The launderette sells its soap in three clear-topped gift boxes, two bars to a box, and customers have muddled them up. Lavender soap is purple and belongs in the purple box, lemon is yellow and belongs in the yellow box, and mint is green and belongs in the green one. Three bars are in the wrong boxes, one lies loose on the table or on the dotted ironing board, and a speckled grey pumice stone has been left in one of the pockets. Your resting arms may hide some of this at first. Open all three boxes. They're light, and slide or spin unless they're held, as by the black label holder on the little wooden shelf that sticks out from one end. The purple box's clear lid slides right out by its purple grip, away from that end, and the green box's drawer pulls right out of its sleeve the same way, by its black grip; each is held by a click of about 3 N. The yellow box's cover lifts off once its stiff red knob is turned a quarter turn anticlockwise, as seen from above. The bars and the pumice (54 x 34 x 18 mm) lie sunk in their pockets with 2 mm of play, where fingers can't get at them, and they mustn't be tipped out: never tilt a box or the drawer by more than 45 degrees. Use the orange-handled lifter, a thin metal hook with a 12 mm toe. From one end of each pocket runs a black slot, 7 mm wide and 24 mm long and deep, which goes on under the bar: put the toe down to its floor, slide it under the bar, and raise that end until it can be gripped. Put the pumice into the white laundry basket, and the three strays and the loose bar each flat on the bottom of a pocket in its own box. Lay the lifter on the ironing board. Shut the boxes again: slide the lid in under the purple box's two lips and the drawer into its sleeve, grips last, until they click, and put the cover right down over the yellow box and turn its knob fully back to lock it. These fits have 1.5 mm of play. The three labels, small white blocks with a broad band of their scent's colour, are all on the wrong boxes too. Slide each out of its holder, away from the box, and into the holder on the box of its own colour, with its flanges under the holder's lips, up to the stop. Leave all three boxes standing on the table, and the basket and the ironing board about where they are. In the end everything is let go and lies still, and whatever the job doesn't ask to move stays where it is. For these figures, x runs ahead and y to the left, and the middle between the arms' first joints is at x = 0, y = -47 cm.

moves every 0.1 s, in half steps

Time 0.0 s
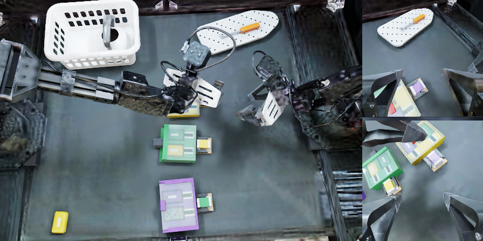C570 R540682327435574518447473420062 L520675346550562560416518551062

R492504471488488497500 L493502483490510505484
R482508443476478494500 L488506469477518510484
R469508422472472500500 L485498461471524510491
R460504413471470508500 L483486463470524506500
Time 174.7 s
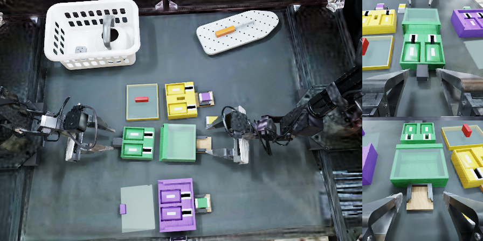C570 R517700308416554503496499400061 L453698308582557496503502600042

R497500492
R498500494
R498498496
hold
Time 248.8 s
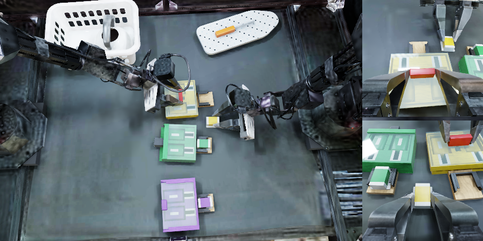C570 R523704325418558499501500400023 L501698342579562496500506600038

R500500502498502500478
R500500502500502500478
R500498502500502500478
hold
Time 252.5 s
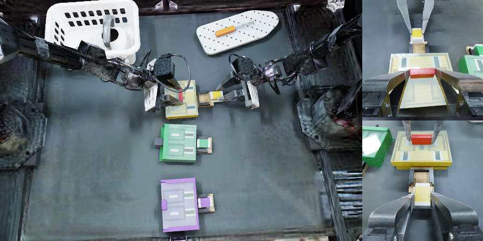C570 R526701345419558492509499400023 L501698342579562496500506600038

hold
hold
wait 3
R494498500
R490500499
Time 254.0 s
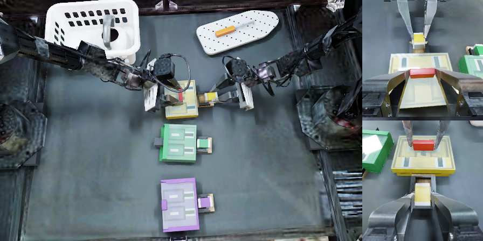C570 R522701344419558492510500401023 L501698342579562496500506600038

R484502501
R484502501
R484502501
R484502501
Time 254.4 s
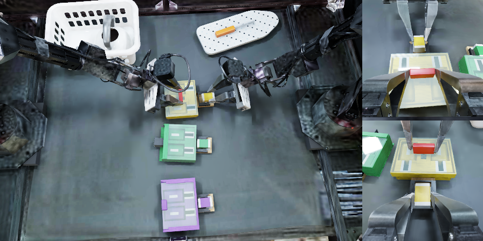C570 R520701343419558492510500401023 L501698342579562496500506600038

R484502501
R484504501
R482502501
R484502501
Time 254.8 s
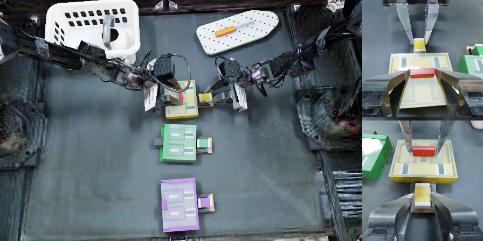C570 R518702343420559492510500401023 L501698342579562496500506600038

R488500501
R500500500
R500500500
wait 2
R500500500500500500516 L502498500500500500514
R500500500500500500516 L502498500500500500512
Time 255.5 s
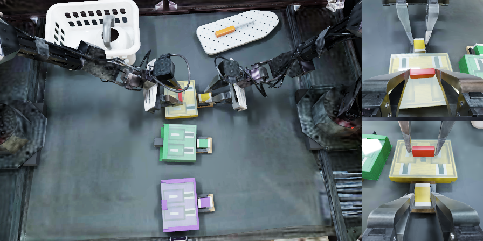C570 R518702343420559492510500400030 L501698342579562496500506600044

R500500500500500500513 L502498500500500500509
hold
hold
hold
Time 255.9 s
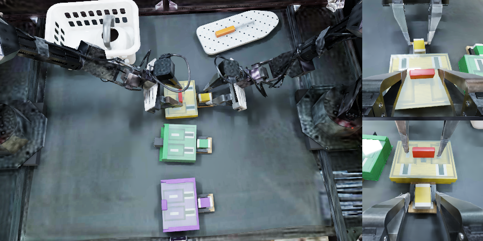C570 R517702343419559492510500400038 L501698342579562496500506600049

hold
R514470499 L482470501502498500513
R528438498 L464438497502498498513
R532432498516506501524 L439432490512492499507
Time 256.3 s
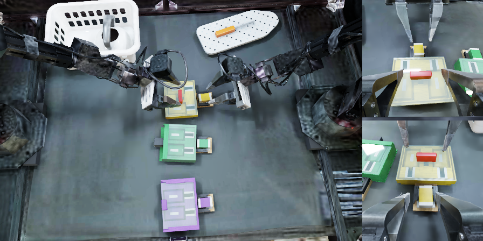C570 R520695343419559493510501400043 L498691342579561498498505600061

R530446500532512502524 L425446485520486501500
R533454486530514498513 L402460473515482509500
R536450476525516494500 L384466462509480515500
R550436471503520490500 L374468463505482514500
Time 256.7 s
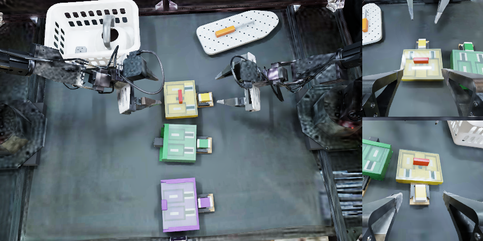C570 R525685341420559510503520402061 L483680338577562513489494599061

R563426462483522487500 L370470465501484514500
R561432464471522484500 L368472465499486512500
R550444469467518480500 L370472465499488510500
R526478476473512484500 L382484468489492509500
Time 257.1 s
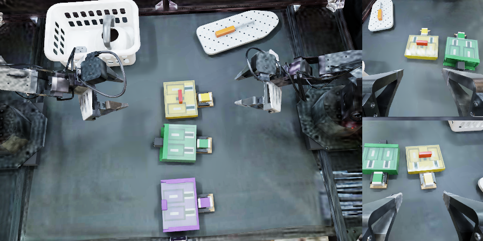C570 R536675335428568510492506400061 L462671332574565519481493598061

R509508483479508490500 L396494471481496511500
R499512490490504495500 L427526479479494511500
R496506496 L453556487481494509500
R496502498 L476552494489496509500
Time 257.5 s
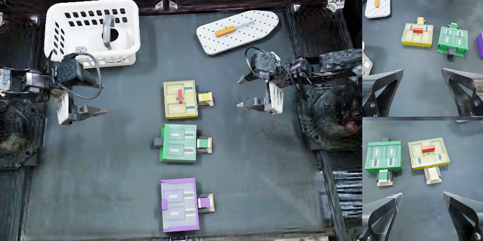C570 R537677334430571507490500401061 L451672328573567514481500598061

R496500500 L486536501495496508500
R496500498 L490526503497498508500
R494500500 L492526501499500508500
R494498500 L492524501499498508500
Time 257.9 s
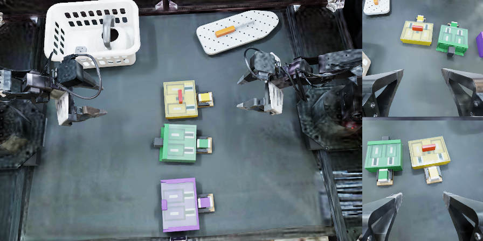C570 R537677333431572507490500401061 L451674328572568513480502598061

R496496500 L492524503500498506500
R496496500 L492518501
R498496500 L496512500
L498506502
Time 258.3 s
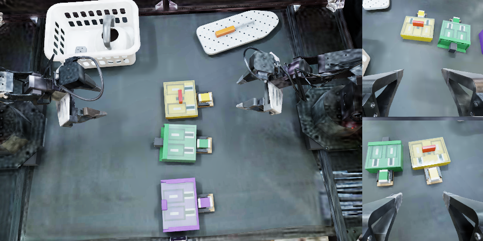C570 R537677333431572507490500401061 L450676328571570514479502598061

hold
hold
hold
hold
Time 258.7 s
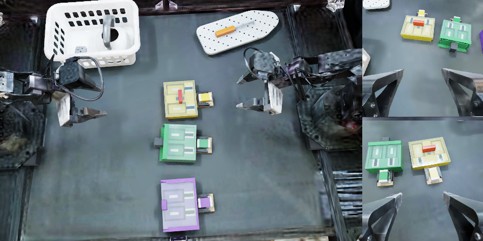C570 R537677333431572507490499401061 L450676328570570514479502598061

hold
hold
hold
hold
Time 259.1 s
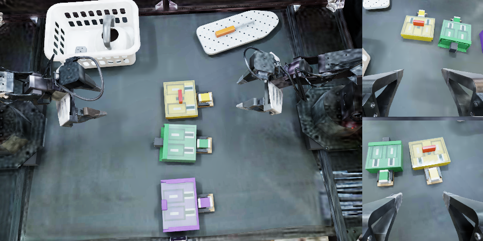C570 R537677333430572507490499401061 L450676328570570514479502598061

hold
hold
hold
hold
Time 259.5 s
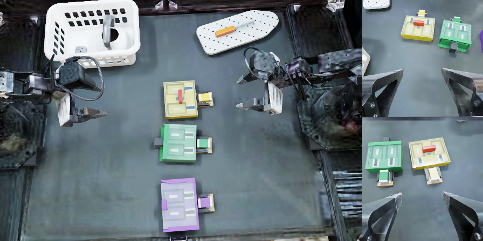C570 R537677333430572507490499401061 L450676328570570514479502598061

done
